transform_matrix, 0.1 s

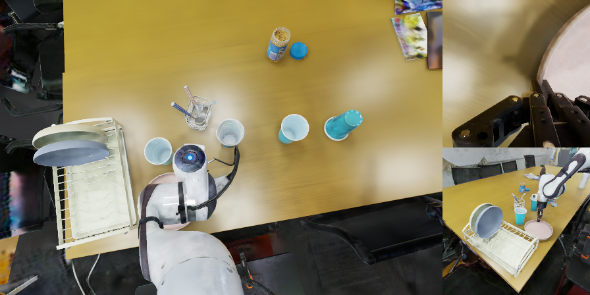R 509 8 36, -8 13 -99, -45 88 15, 6. Camera 433 -97 864, 22 -3 -98, -22 -98 -2
matrix: -0.890 -0.449 -0.079 0.509 -0.456 0.880 0.132 0.008 0.010 0.153 -0.988 0.036; gripper: 0.006

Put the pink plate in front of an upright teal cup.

matrix: -0.890 -0.449 -0.082 0.507 -0.457 0.880 0.132 0.008 0.013 0.155 -0.988 0.038; gripper: 0.000
